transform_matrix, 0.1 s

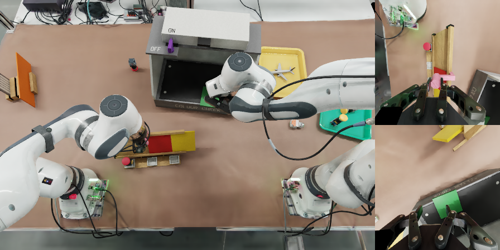R 348 -134 174, 13 0 -99, 50 86 7, 66. L 150 204 208, 0 -1 -100, 100 8 -1, 26. Camera -88 16 1042, 35 1 -94, 0 -100 -1
right matrix: -0.858 0.498 0.127 0.348 0.502 0.865 0.002 -0.134 -0.109 0.066 -0.992 0.174; gripper: 0.066
left matrix: -0.084 0.996 -0.005 0.150 0.996 0.083 -0.009 0.204 -0.009 -0.005 -1.000 0.208; gripper: 0.026

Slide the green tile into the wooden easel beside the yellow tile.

right matrix: -0.874 0.390 0.290 0.386 0.399 0.916 -0.030 -0.120 -0.277 0.089 -0.957 0.186
left matrix: -0.081 0.997 -0.008 0.150 0.997 0.081 -0.003 0.203 -0.003 -0.008 -1.000 0.198; gripper: 0.000
